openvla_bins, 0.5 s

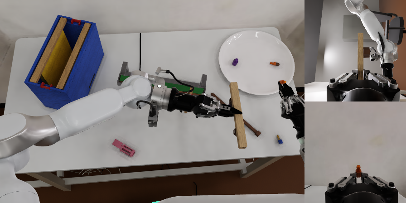R 438 -61 989, -30 -89 34, 95 -26 16, 14. L 233 33 797, 97 21 -10, 0 41 91, 14. Camera 1081, 0 -40 -91

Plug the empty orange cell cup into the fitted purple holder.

102 162 105 128 124 92 0 128 128 128 128 128 128 0
